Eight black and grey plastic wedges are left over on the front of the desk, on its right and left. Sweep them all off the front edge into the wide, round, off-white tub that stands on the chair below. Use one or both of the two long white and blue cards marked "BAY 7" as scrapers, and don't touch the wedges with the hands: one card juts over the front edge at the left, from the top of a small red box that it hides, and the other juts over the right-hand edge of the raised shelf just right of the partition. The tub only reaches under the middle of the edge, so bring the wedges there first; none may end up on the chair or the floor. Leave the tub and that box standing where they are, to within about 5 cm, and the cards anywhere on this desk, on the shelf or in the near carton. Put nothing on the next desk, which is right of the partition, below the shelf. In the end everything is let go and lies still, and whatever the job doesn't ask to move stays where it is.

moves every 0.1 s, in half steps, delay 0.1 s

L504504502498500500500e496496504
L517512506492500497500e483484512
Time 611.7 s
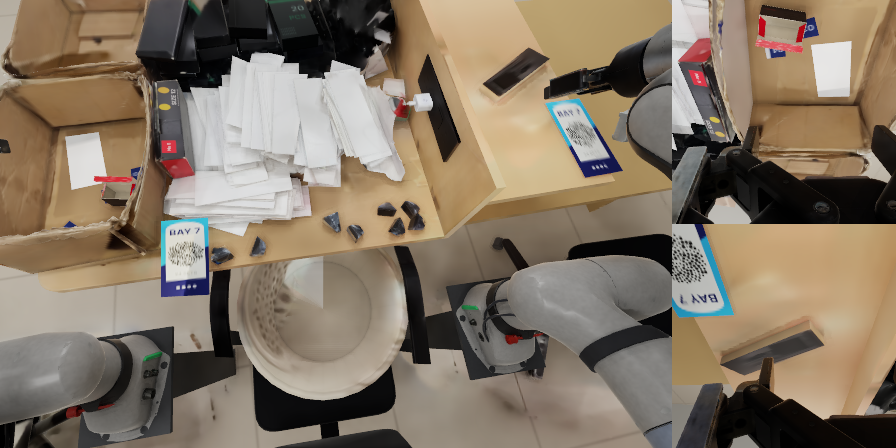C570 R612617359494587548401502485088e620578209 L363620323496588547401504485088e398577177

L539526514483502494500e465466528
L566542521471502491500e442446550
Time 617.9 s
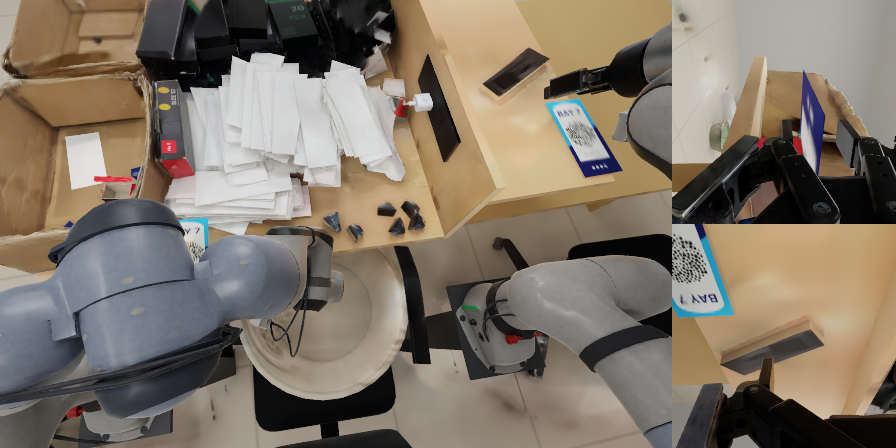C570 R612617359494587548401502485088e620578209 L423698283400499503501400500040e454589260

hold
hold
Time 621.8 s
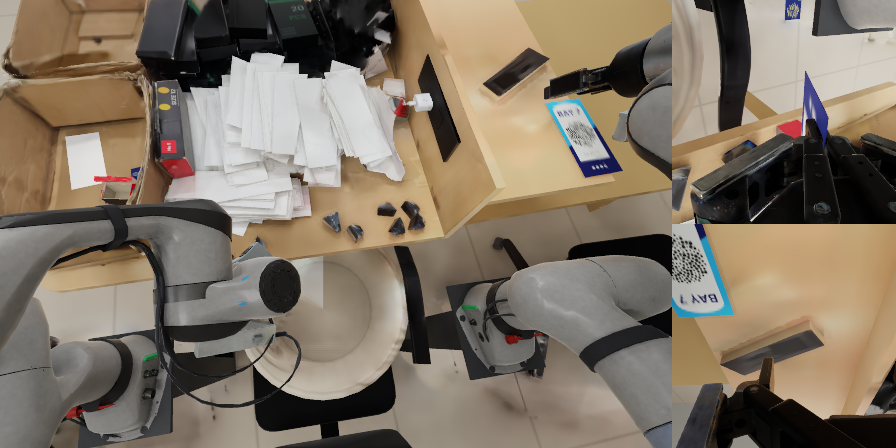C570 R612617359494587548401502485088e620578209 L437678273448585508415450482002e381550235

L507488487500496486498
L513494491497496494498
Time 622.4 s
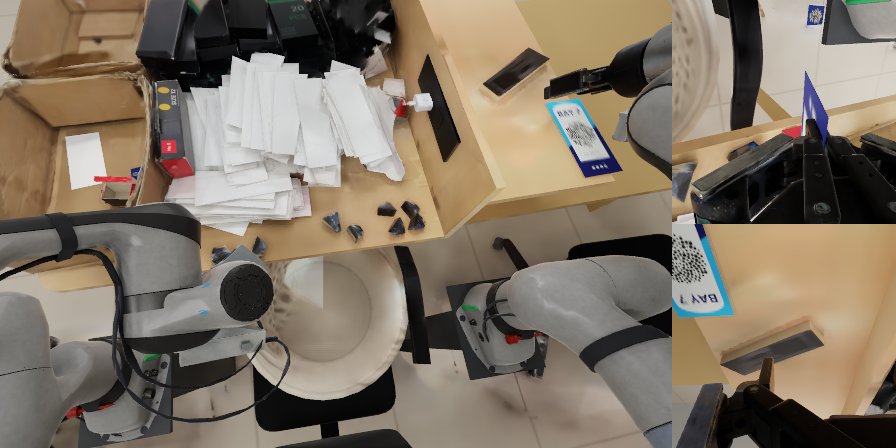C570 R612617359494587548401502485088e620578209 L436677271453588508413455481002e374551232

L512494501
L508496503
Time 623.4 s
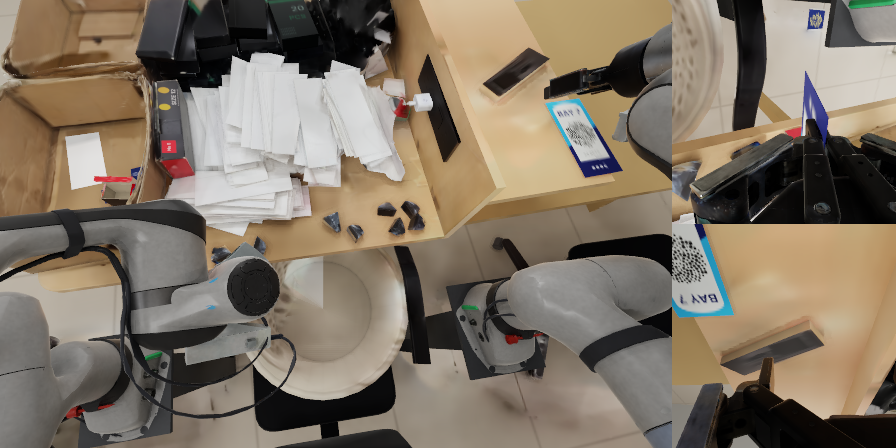C570 R612617359494587548401502485088e620578209 L438677271453588507413455480002e376551233

hold
hold
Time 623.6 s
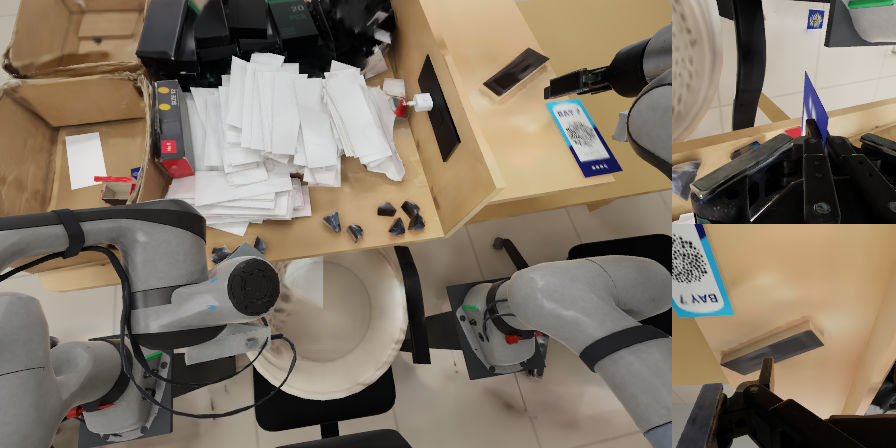C570 R612617359494587548401502485088e620578209 L438677271453588507413455480002e376551233

L498526500
L496556500500502496498
L496582500503502494498
L492600501503502494498
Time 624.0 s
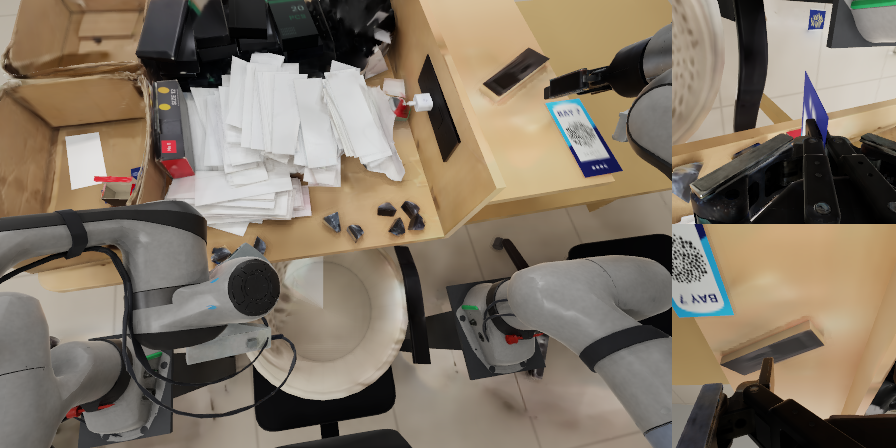C570 R612617359494587548401502485088e620578209 L439680271454589507412456481002e378550233

L488594503505500494498
L489580507507502495498
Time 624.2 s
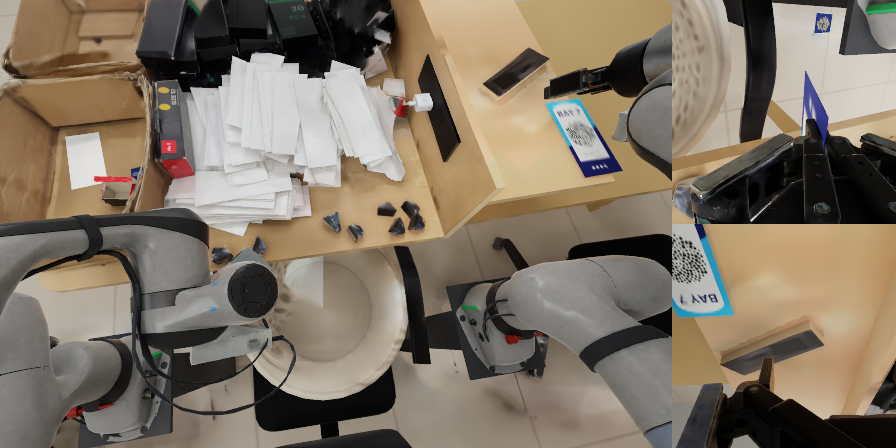C570 R612617359494587548401502485088e620578209 L438687270455589506412457480002e382550235

L511556513507498493498
L532536520507494491498
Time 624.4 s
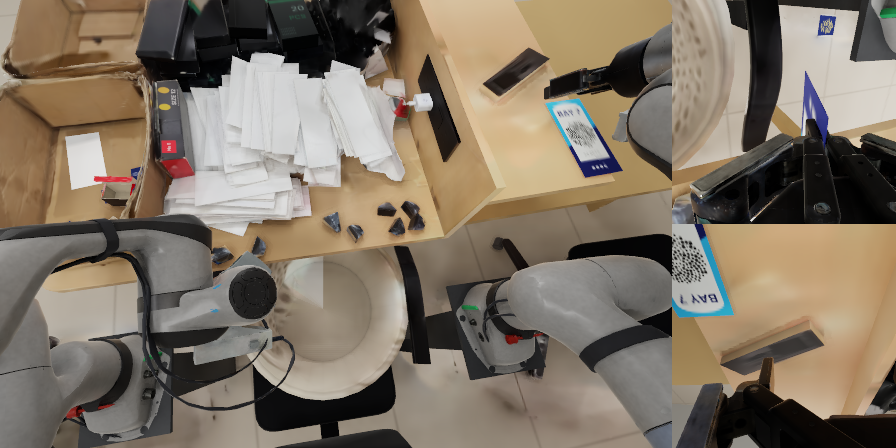C570 R612617359494587548401502485088e620578209 L438692270456590505412458479002e386550236

L554520522507494491498
L570512526507494491498
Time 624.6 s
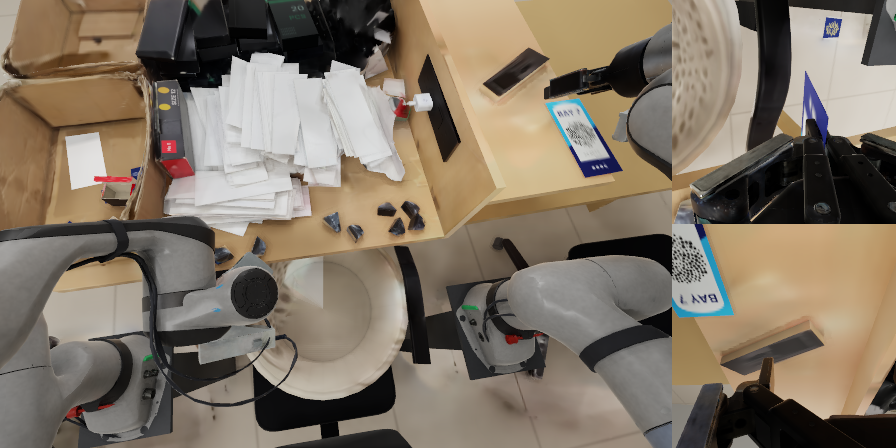C570 R612617359494587548401502485088e620578209 L441694271458590505411460477002e389550237

L582508521507498491498
L587510516505502490498
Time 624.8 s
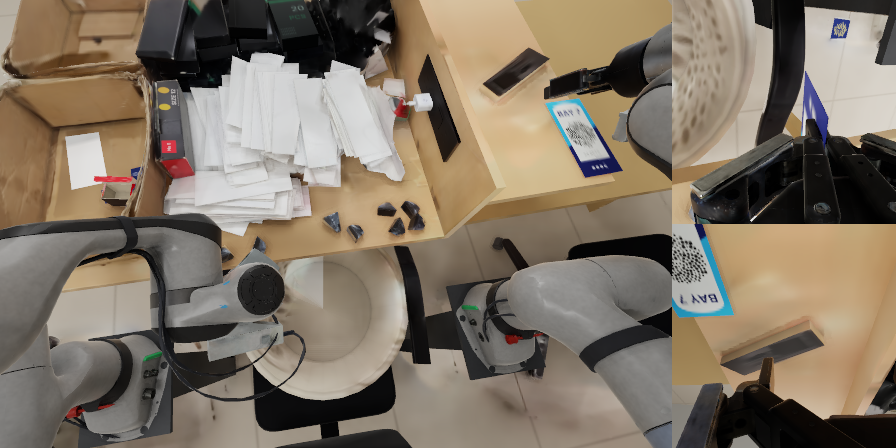C570 R612617359494587548401502485088e620578209 L445693272459591506411462476002e391550238

L587510510505506490498
L588512506505508490498
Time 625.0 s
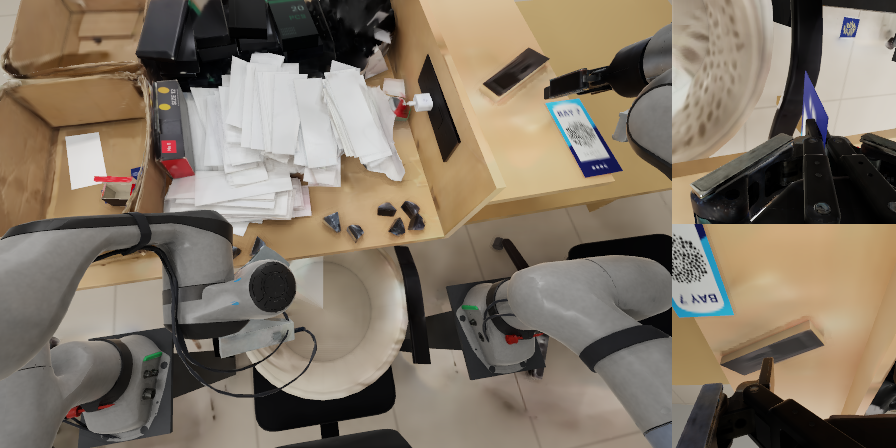C570 R612617359494587548401502485088e620578209 L452693274462592508410465476002e395550239

L586510503505510490498
L584510503503512490498
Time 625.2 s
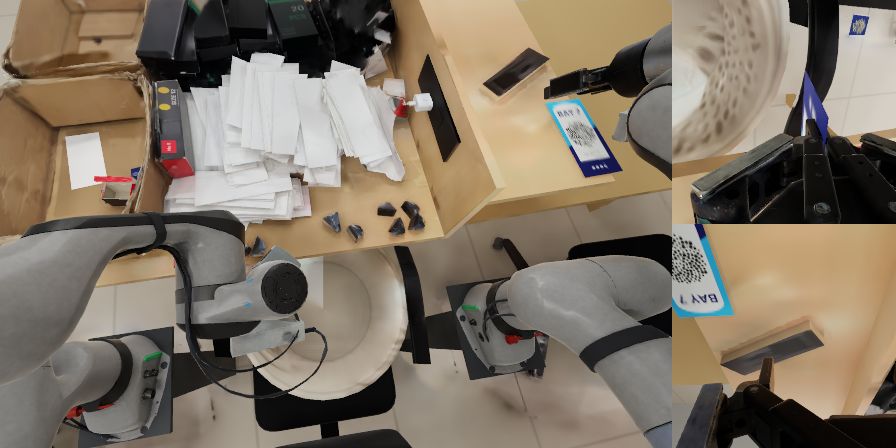C570 R612617359494587548401502485088e620578209 L458693274464593509408467478002e398551240

L558510506503522490498
L533508512503534492498
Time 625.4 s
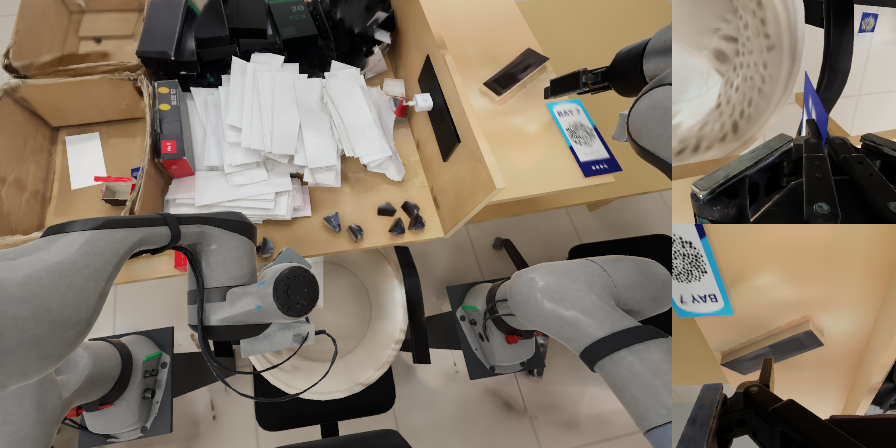C570 R612617359494587548401502485088e620578209 L463693274466594510407469480002e401551241

L504508519503548494498
L485504527503556494498
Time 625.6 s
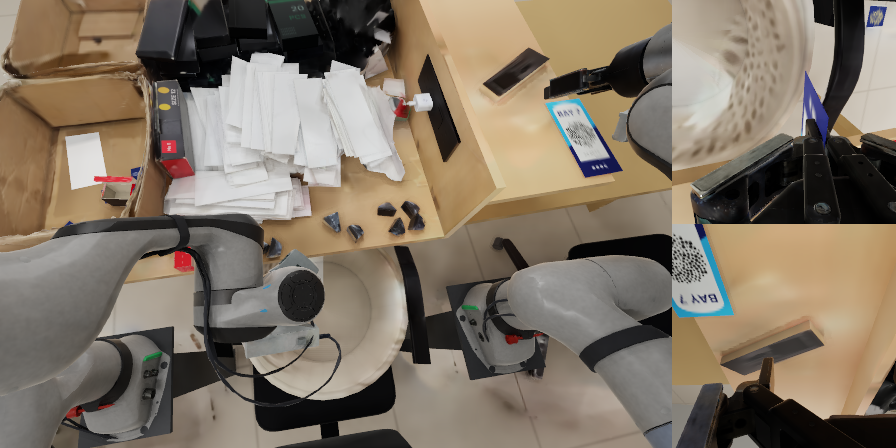C570 R612617359494587548401502485088e620578209 L465694275468594513405470488002e402551241

L475504529501560494498
L466500533501560492498
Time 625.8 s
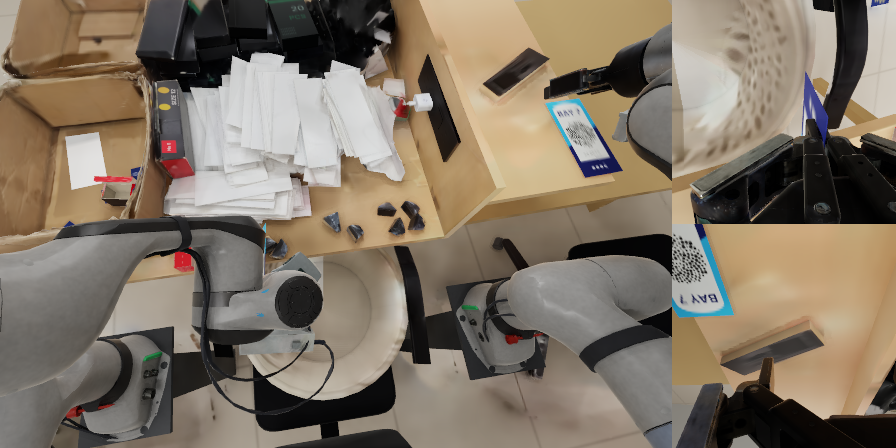C570 R612617359494587548401502485088e620578209 L465695277470594517405469501002e401551241

L474494533499560490498
L484490534500558486498
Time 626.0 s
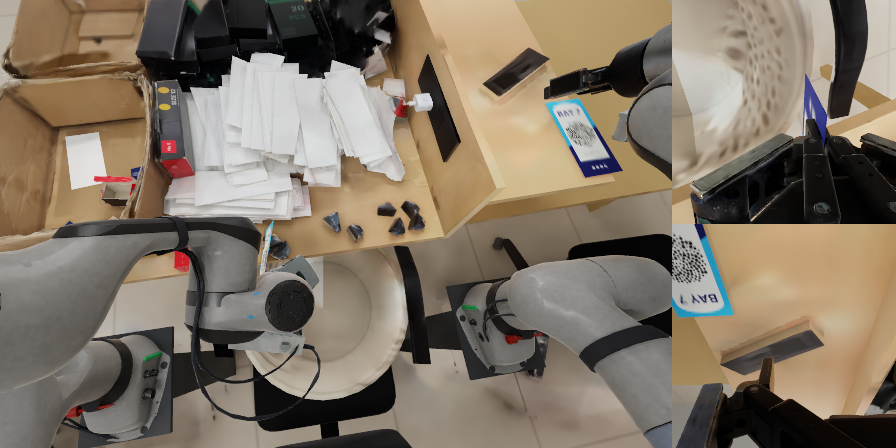C570 R612617359494587548401502485088e620578209 L464695280473594521406470514002e400551241

L496490534500558486498
L502490532500558486498
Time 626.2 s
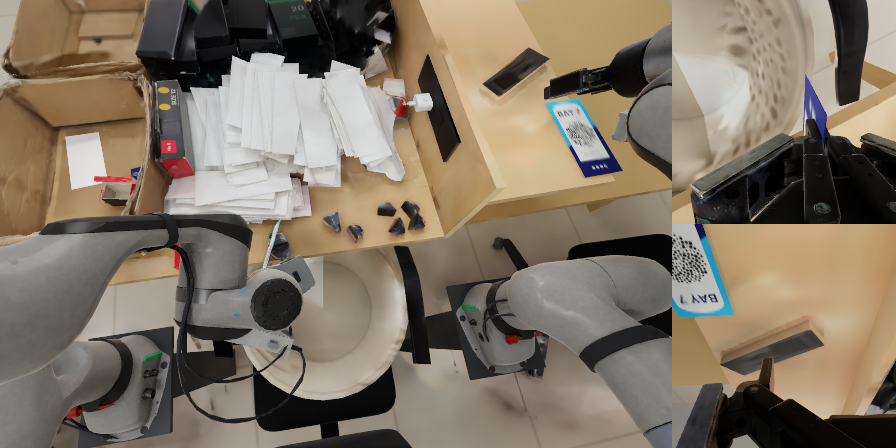C570 R612617359494587548401502485088e620578209 L464695282478595523408472526002e398551241

L510492533498556486498
L514492534496554485498
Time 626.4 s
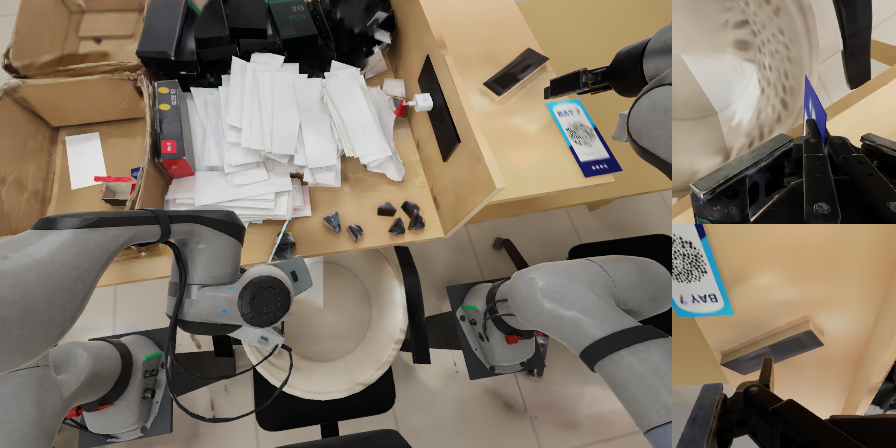C570 R612617359494587548401502485088e620578209 L465695285484595525411475538002e397550241

L522492522496548485498
L527492509497542488498
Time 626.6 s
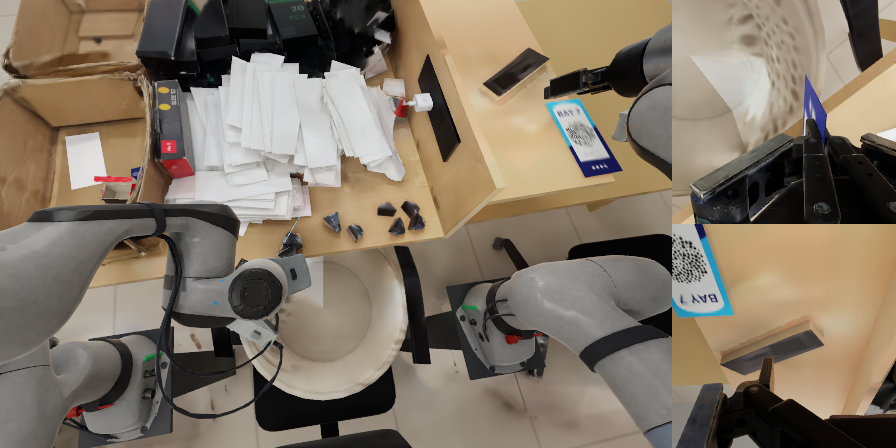C570 R612617359494587548401502485088e620578209 L468695288489596524415478548002e396550242

L534494480497532488498
L543498458497526488498
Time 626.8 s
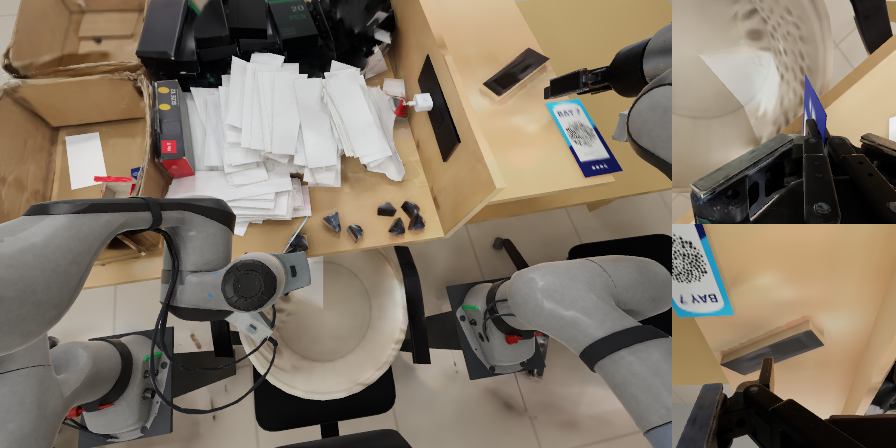C570 R612617359494587548401502485088e620578209 L470694289493597524418481554002e396550242

L549500439495520487498
L554502427493516489498
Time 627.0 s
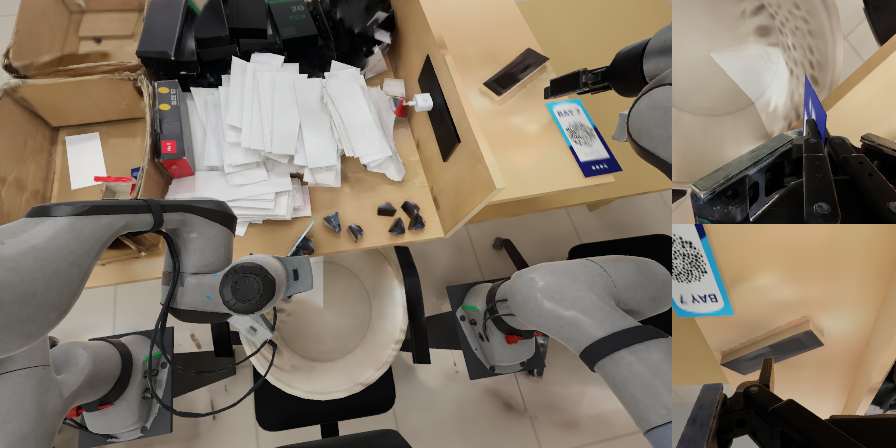C570 R612617359494587548401502485088e620578209 L474693286497597524420483558002e396550242

L557504424493512489498
L560504426493512489498
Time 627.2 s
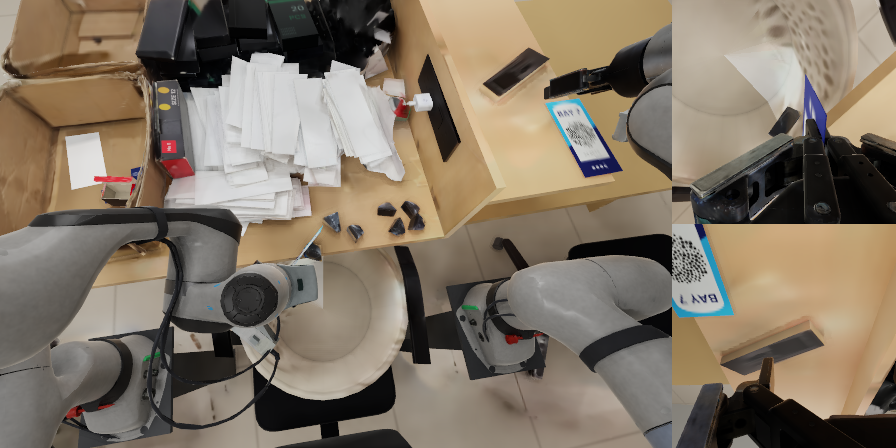C570 R612617359494587548401502485088e620578209 L477693280499597523421485560002e397550241

L569490439491504489498
L578476450491498489498
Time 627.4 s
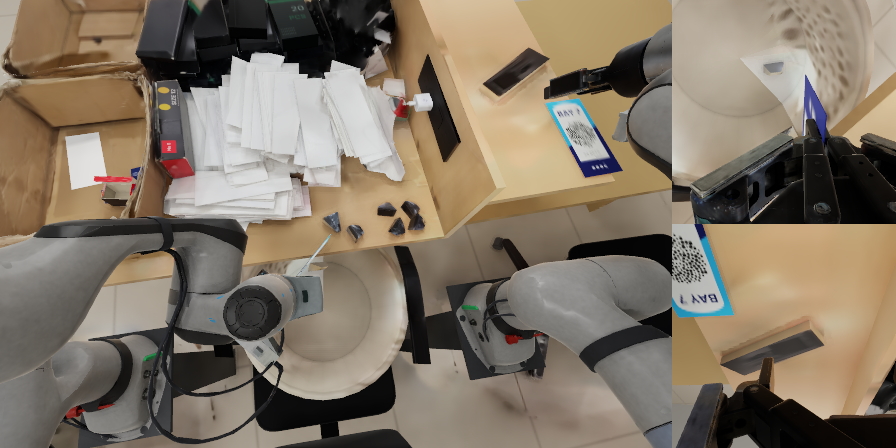C570 R612617359494587548401502485088e620578209 L481693276502598521422488561002e397550240

L593450478491488487498
L600430503491480487498
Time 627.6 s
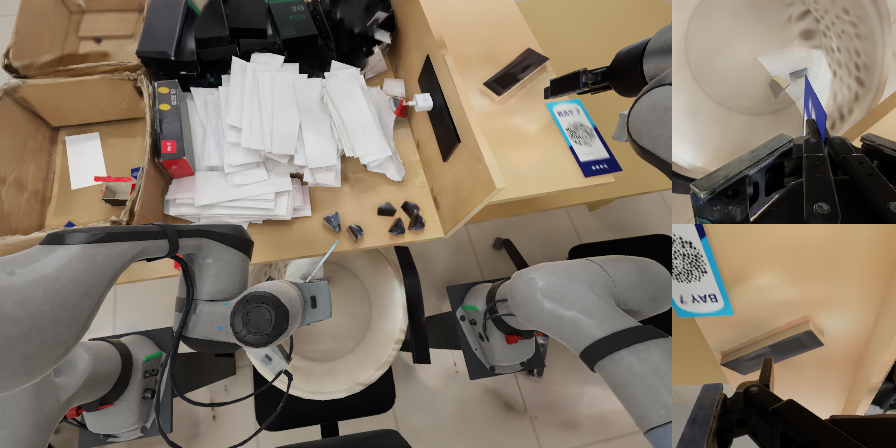C570 R612617359494587548401502485088e620578209 L488690273505598519420493559002e398551240

L600438525493474489498
L596456539493474489498
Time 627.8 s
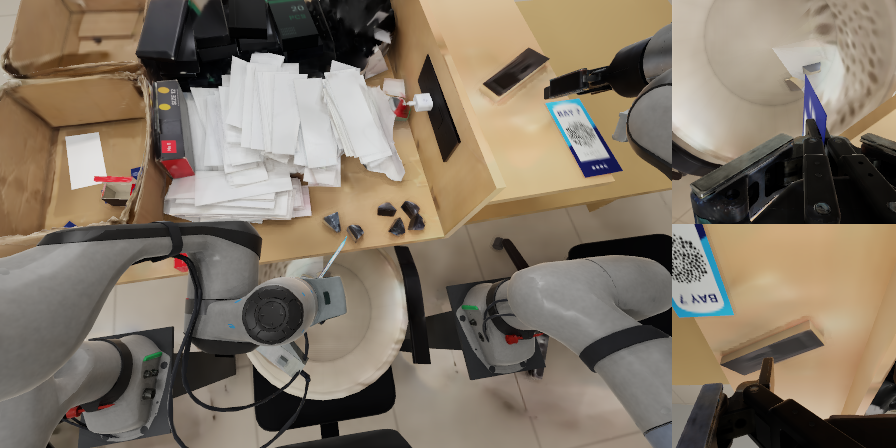C570 R612617359494587548401502485088e620578209 L495684274507598517415497553002e399551240

L590478542495474491498
L587496548495472493498
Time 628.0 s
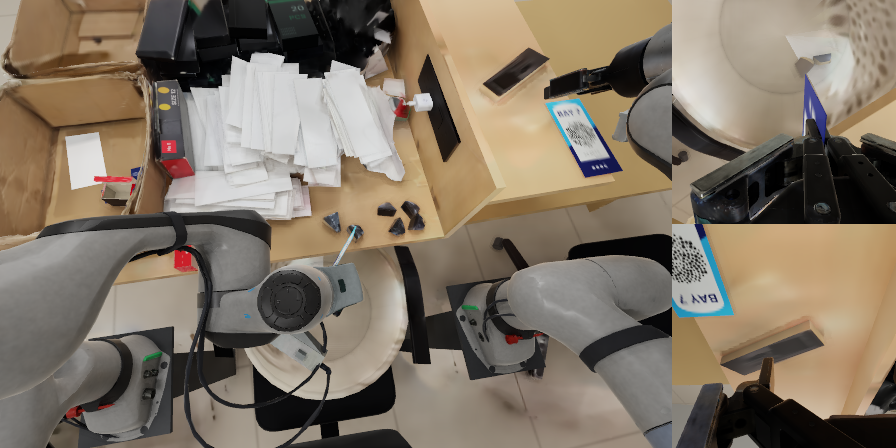C570 R612617359494587548401502485088e620578209 L502680277510598516412501548002e401551241

L587502552495470493498
L590502556497470494498
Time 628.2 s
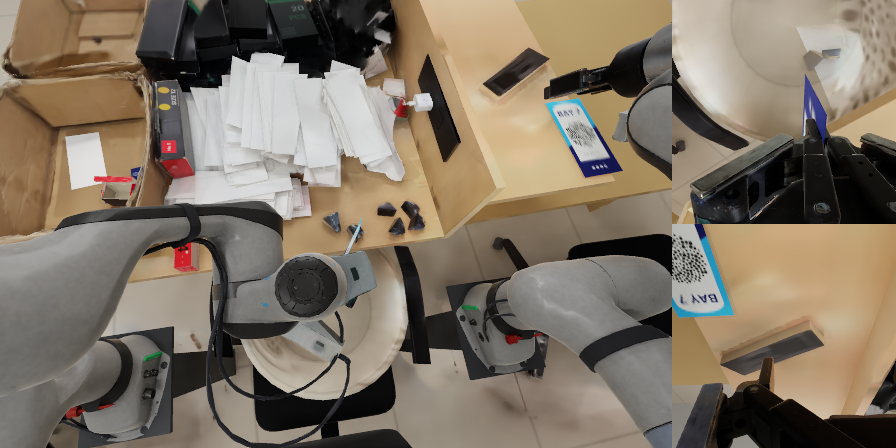C570 R612617359494587548401502485088e620578209 L508679280510598515409503541002e406552242

L566504543498478496498
L568500544499478494498
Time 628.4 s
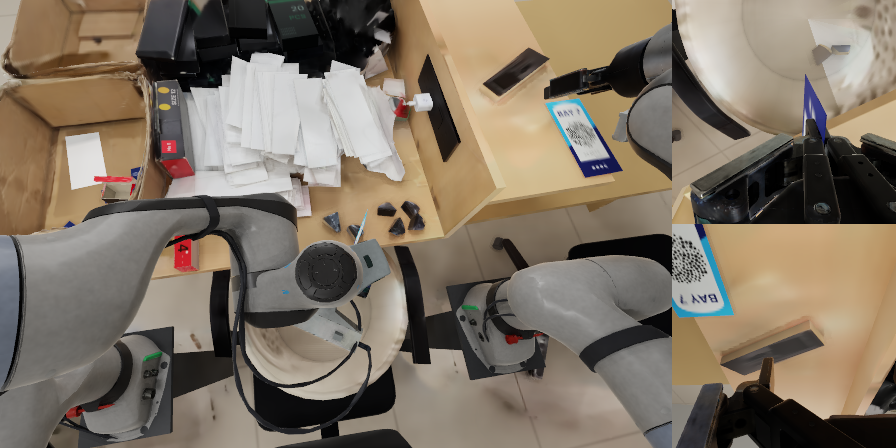C570 R612617359494587548401502485088e620578209 L514679283511598515407505535002e410553244

L569498546499476494498
L575492550497474492498
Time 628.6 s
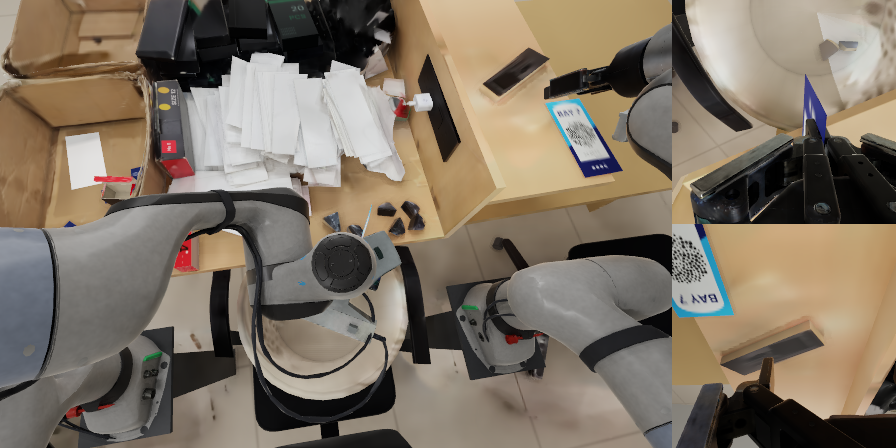C570 R612617359494587548401502485088e620578209 L518679286512598515405507530002e414555245

L561494545499478494498
L558496543499480494498
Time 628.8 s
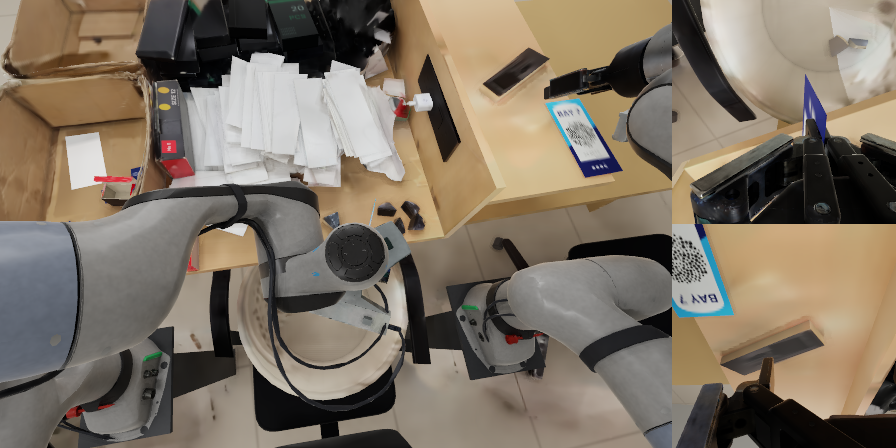C570 R612617359494587548401502485088e620578209 L523678289513598515403509524002e417556246

L550498538500482496498
L546498535500484496498
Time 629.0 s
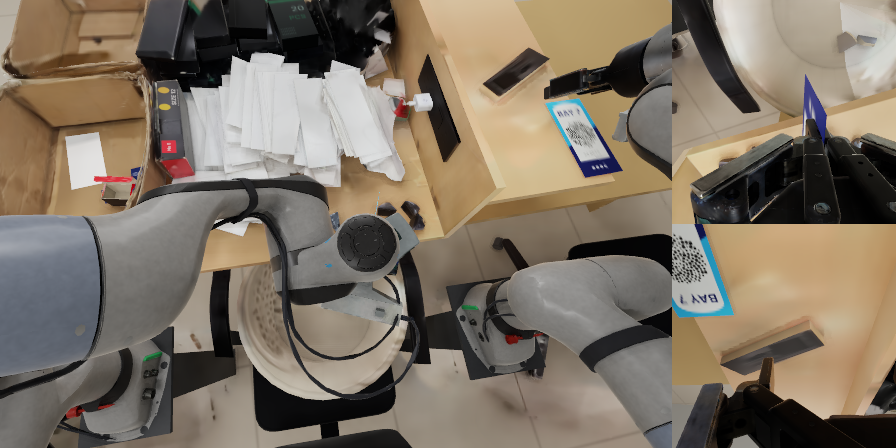C570 R612617359494587548401502485088e620578209 L527678291514598515403510520002e420557247

L541498533500486496498
L533498530500488496498
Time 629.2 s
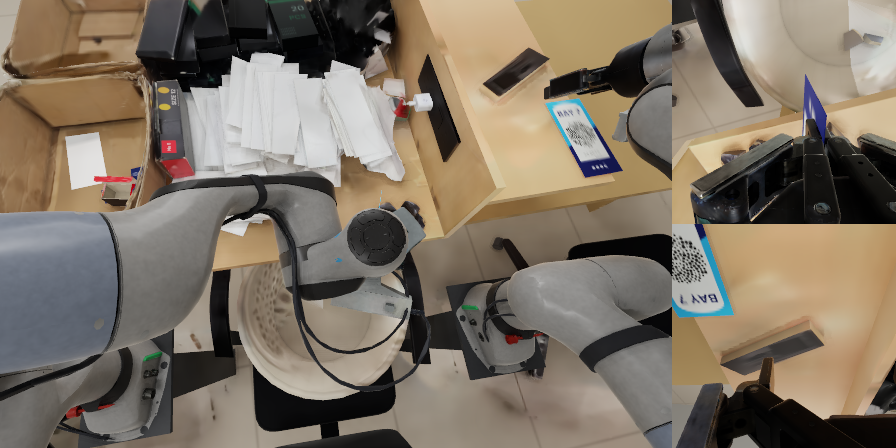C570 R612617359494587548401502485088e620578209 L530677293514598515402512516002e422558248

L527500525500490498498
L522500522500492498498
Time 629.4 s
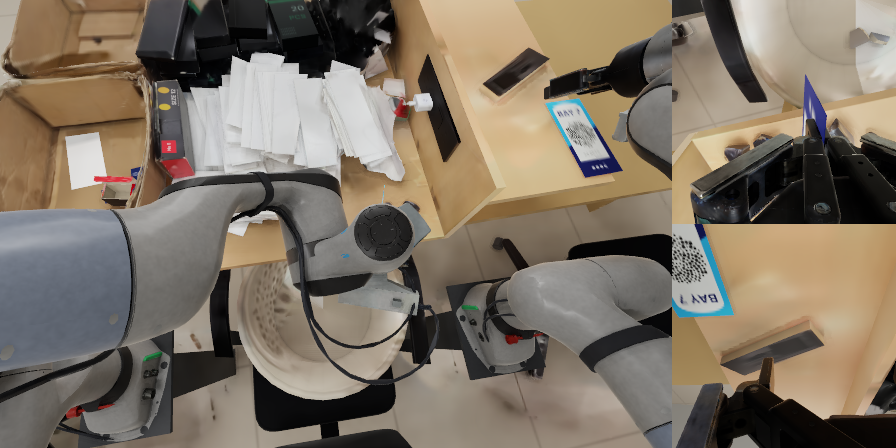C570 R612617359494587548401502485088e620578209 L532677294514598515402512514002e424559249

L522498521502492498498
L520498520502492498498
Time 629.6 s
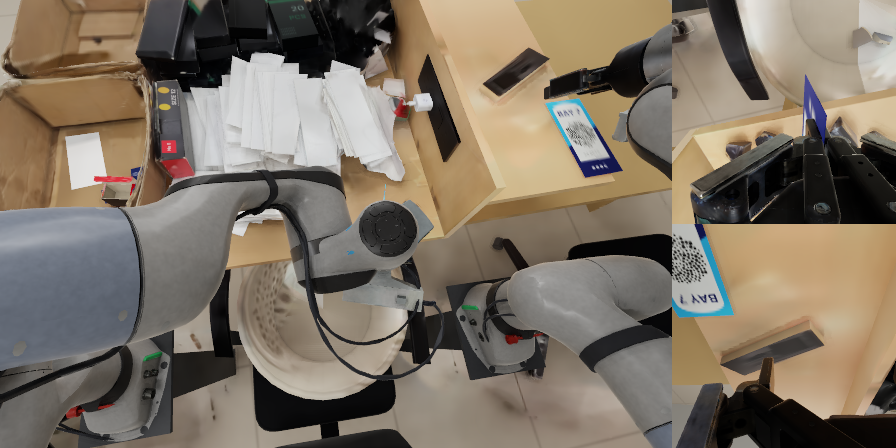C570 R612617359494587548401502485088e620578209 L533677295515598515402513513002e425560249

L520498520502492498498
L516500518502494498498
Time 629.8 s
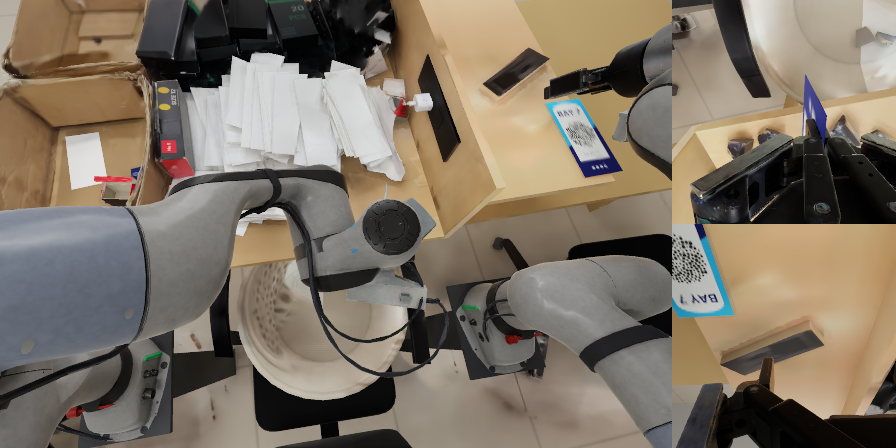C570 R612617359494587548401502485088e620578209 L534677296515598516401513511002e426560249

L510500515
L507502513
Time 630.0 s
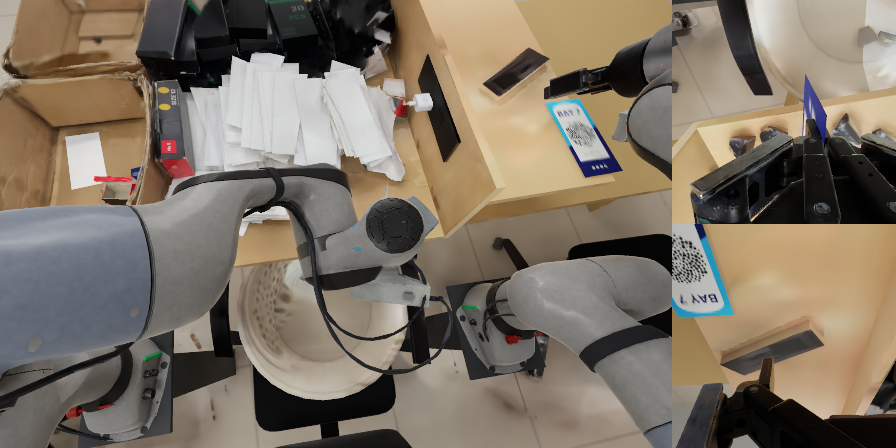C570 R612617359494587548401502485088e620578209 L535677296515598516401514510002e426561249

L503500510
L503500510
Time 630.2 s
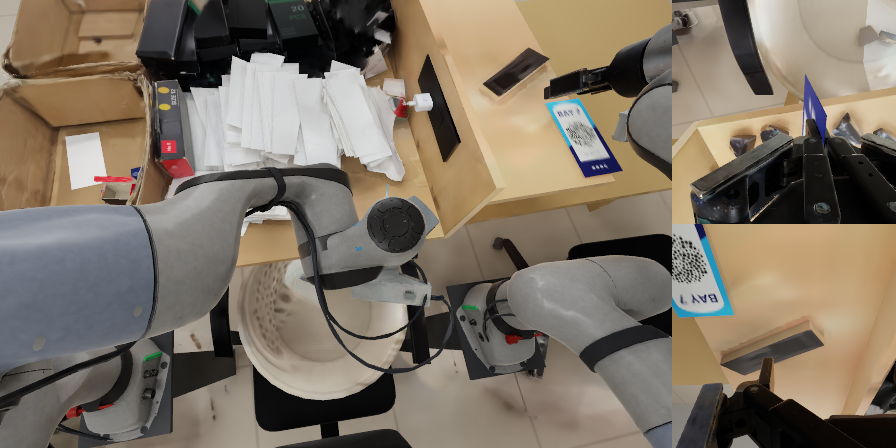C570 R612617359494587548401502485088e620578209 L535677297515598516401514510002e427561249

L503500510
L503500508
L502500504
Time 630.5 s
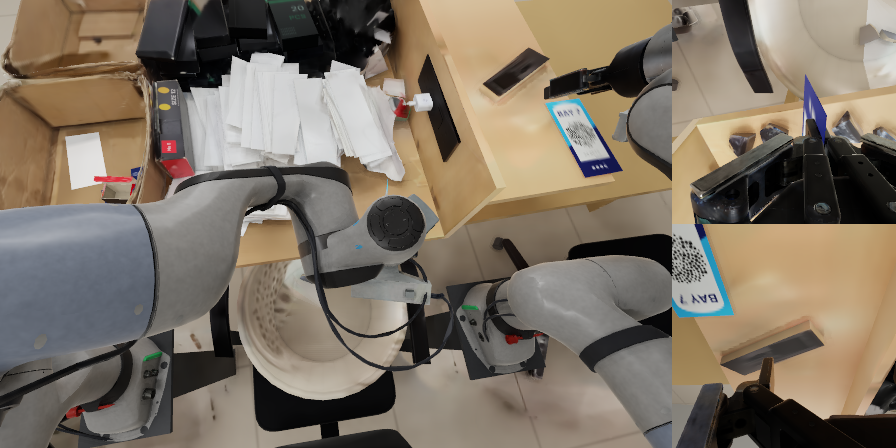C570 R612617359494587548401502485088e620578209 L535677298515598516401514509002e427561250

hold
hold
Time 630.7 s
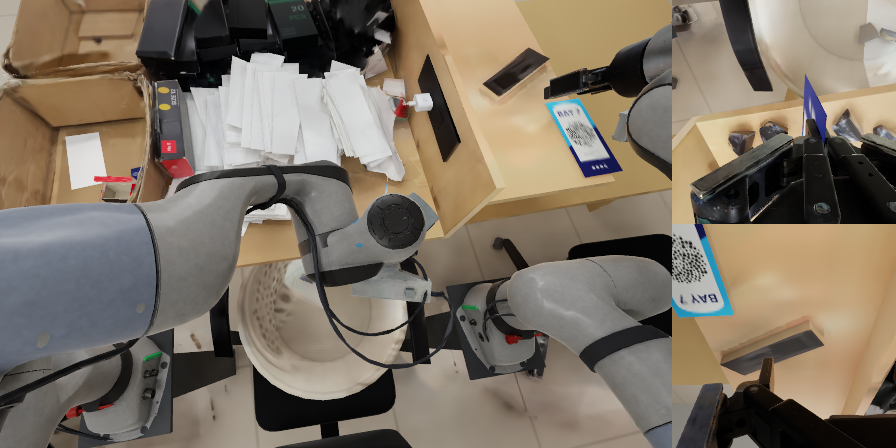C570 R612617359494587548401502485088e620578209 L536677298515597516401514509002e427561250

hold
hold
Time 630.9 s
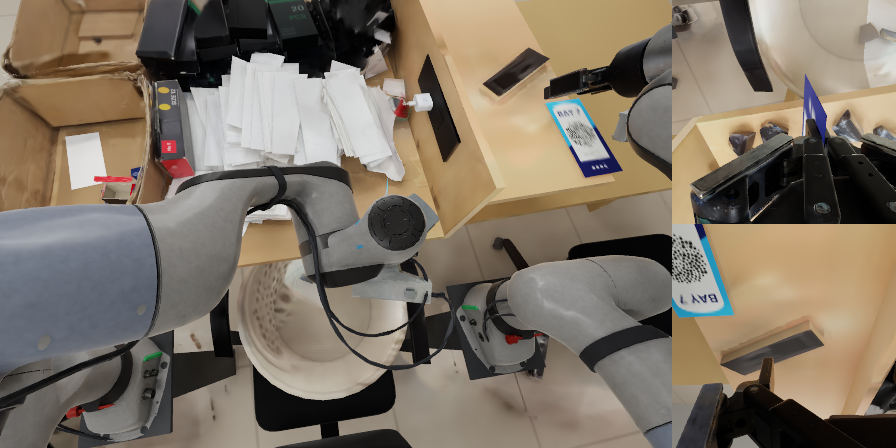C570 R612617359494587548401502485088e620578209 L536677298515597516401514509002e427561249

hold
hold
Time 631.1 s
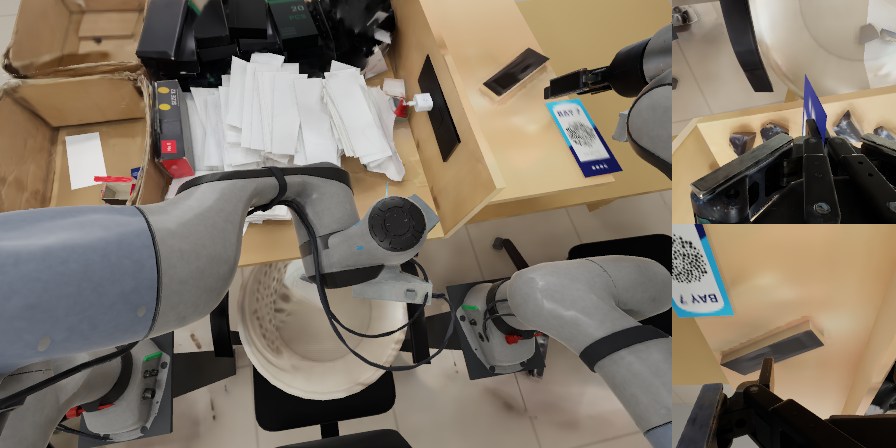C570 R612617359494587548401502485088e620578209 L536677298515597517401514509002e427561249

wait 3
L527502513498496496498
L555506526497490492498
L580508537495486487498
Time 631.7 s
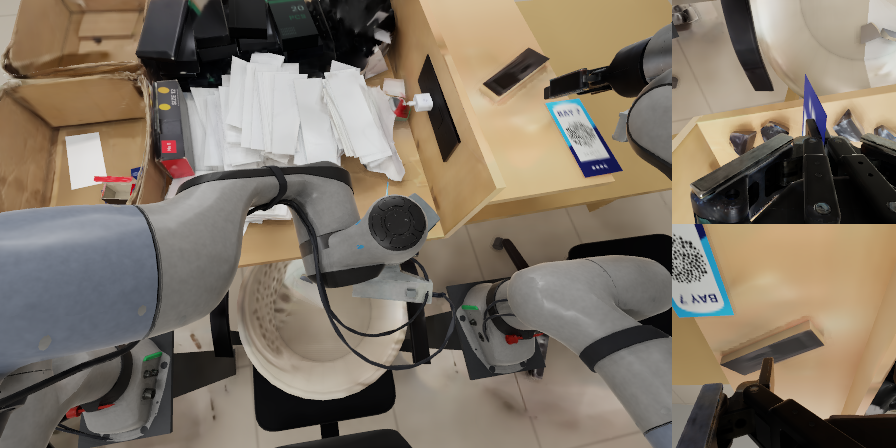C570 R612617359494587548401502485088e620578209 L537676299516597517401515508002e428562250

L575512534495488487498
L580518537495486487498
